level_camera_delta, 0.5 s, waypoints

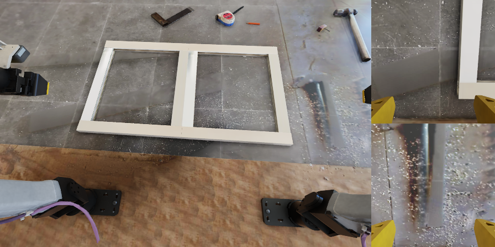R 517 400 226, 2 95 30, 100 -1 -5, 70. L -456 397 269, 2 95 30, 100 0 -5, 69. Camera 566, -2 93 37, 100 3 0

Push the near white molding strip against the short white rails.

R496498500501499501501 L500499501500499499501
